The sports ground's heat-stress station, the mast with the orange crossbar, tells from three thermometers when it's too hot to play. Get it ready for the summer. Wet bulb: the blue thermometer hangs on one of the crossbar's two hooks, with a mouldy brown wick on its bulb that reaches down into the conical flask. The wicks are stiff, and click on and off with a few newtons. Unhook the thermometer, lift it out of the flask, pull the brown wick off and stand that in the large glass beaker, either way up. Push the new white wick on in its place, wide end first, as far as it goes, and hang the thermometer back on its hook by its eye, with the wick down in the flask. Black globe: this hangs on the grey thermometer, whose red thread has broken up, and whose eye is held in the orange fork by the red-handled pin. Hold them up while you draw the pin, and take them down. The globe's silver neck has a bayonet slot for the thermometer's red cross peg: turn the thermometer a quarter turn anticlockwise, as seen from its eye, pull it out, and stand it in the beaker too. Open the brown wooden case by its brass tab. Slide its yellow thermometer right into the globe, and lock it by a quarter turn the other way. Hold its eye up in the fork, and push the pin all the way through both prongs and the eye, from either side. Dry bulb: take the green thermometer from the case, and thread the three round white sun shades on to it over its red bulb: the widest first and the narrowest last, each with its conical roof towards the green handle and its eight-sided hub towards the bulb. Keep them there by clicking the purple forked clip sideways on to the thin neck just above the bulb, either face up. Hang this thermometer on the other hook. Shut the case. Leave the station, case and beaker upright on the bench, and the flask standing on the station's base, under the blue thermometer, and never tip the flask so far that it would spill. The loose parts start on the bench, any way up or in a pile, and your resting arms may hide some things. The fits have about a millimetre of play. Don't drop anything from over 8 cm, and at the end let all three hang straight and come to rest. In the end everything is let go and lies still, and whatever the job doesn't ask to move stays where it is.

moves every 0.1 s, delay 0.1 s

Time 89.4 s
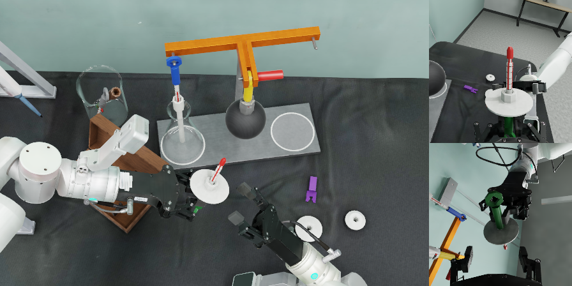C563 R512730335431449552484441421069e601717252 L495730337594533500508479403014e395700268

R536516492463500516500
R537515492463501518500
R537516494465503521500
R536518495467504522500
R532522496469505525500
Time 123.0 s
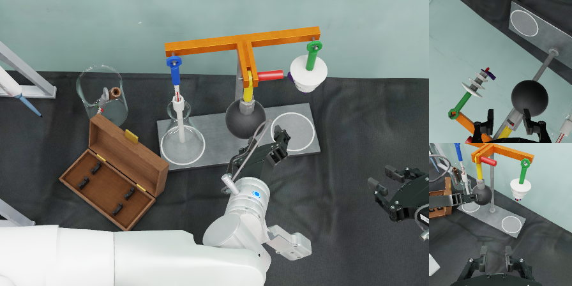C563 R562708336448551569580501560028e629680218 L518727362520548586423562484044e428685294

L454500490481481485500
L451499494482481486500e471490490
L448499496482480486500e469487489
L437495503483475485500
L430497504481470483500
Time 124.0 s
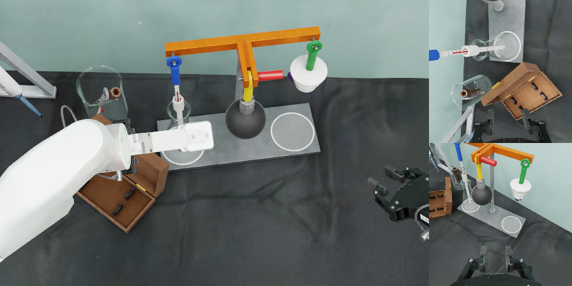C563 R562708336448551569580501560028e629680218 L460731361505590544520543412044e401684280

L474530529487466478500
L496540528488469478500
L509545528490472478500e529527512
L517539521492480482500e524517510
L510531518495484488500
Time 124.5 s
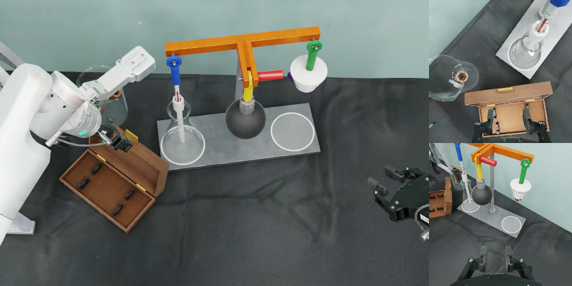C563 R562708336448551569580501560028e629680218 L454749376522592532575506434044e409695283

L508517509497492494500
L505507501498498497500
hold
hold
hold
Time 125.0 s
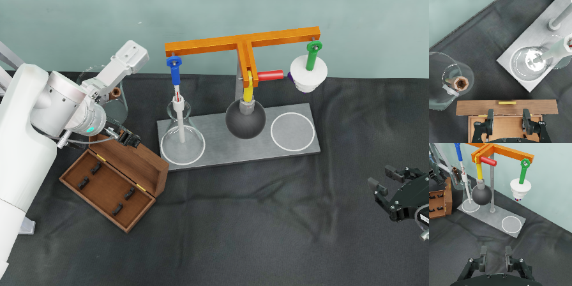C563 R562708336448551569580501560028e629680218 L456753378525592532579500439044e414698285

hold
L503509503
L506518507
L506520506
L505517504
L502510502501500500480
L501504500501500500480
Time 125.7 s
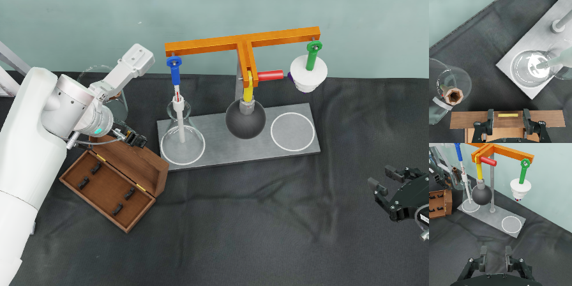C563 R562708336448551569580501560028e629680218 L458760381525591532579500439039e417700285

L500501499500500500486
L500500500500500500495
L500500500500500500495
L499500500500500500495
L495497494506500495505
L491493489513500490500
L486494485516500488500
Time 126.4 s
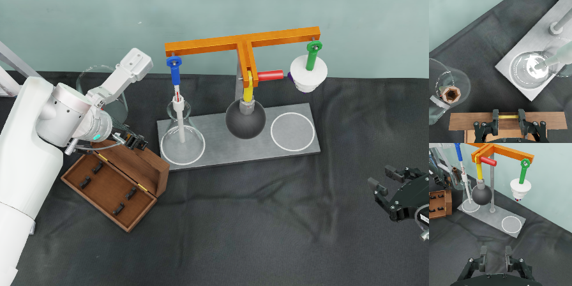C563 R562708336448551569580501560028e629680218 L458759380530588538579500439030e414703281

L486496484515500488500
L486497483515499488500e467518453
L486498483515499488500e470514453
L485501482515500488500
L485503483515500488500
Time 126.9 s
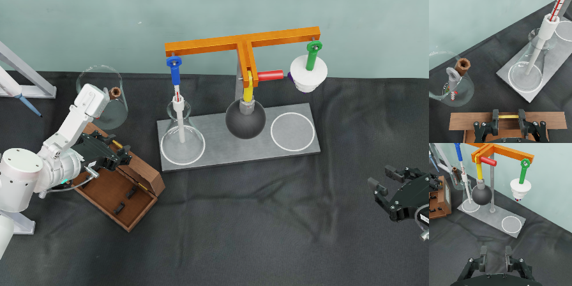C563 R562708336448551569580501560028e629680218 L452756373547565560579500439030e398715259

L484504483515499488500
L485505483515499489500
L485507483515499489500
L486508484514499488500
L484513483514499488500
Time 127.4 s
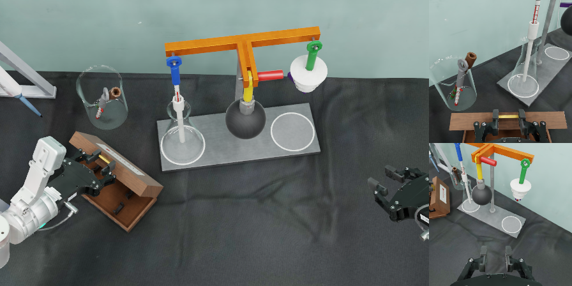C563 R562708336448551569580501560028e629680218 L446757365557534574579501439030e393720240

L484516482514500488500
L482522479510499491500
L481527479505499494500
L483532480496499502500
L485534483488499508500
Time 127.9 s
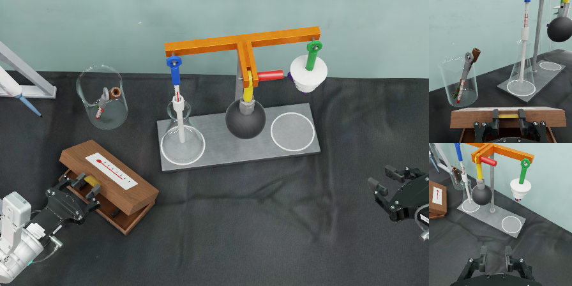C563 R562708336448551569580501560028e629680218 L438766355560513579579500439030e396725231

L490528487488500510500
L493524491490500509500
L496520494492500507500
L498516496493500506500
L499509498496500503516
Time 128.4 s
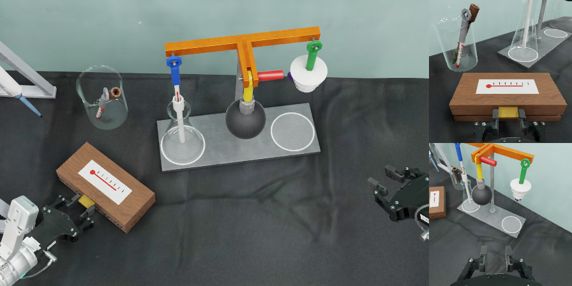C563 R562708336448551569580501560028e629680218 L435778350557535575580500439030e393722229

L500502500499501501516
L500500500500500500512
hold
hold
hold
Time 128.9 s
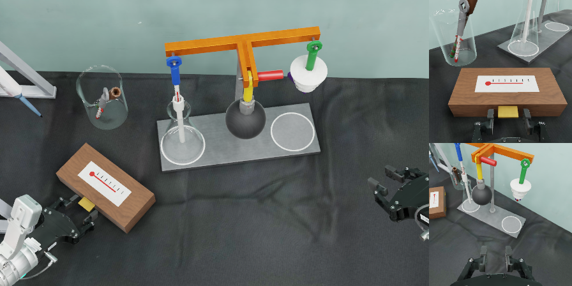C563 R562708336448551569580501560028e629680218 L435779350557536574579500439045e392721229

hold
L496497495
L491495489
L487489484
L486485482
L488480485
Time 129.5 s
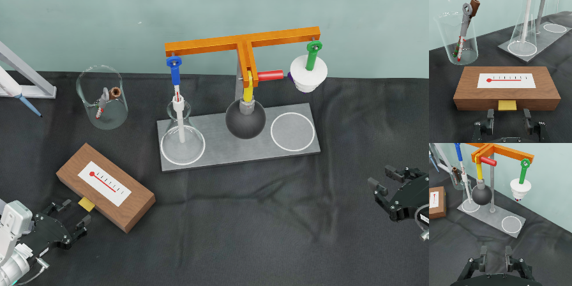C563 R562708336448551569580501560028e629680218 L431774345557535574580499439045e388716225

L491479488
L492477489
L493477489
L496487493
L499497497
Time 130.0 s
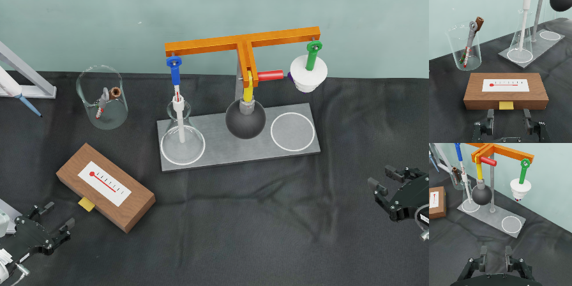C563 R562708336448551569580501560028e629680218 L427764341557535575580500439045e383708220

L500502499
hold
hold
hold
hold
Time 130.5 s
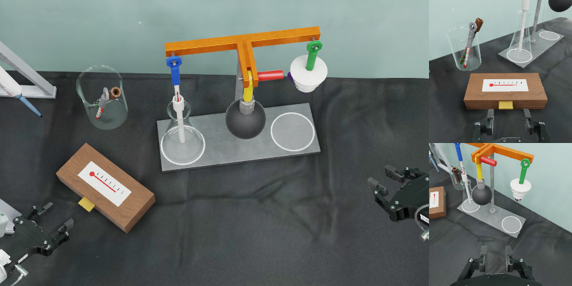C563 R562708336448551569580501560028e629680218 L427764340557535574579500439045e382707220

hold
hold
hold
hold
hold
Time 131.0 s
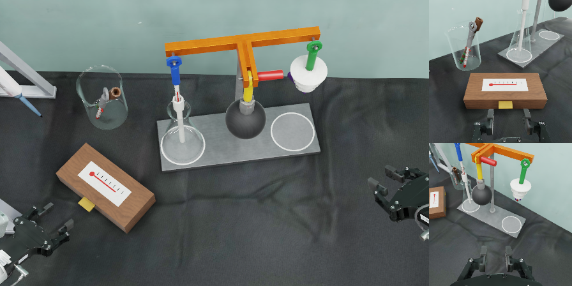C563 R562708336448551569580501560028e629680218 L427764340557535574579500439045e382707220

hold
hold
hold
hold
hold
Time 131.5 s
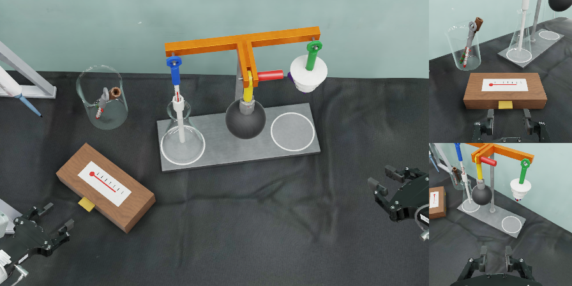C563 R562708336448551569580501560028e629680218 L427764340557535574579500439045e382707220

done
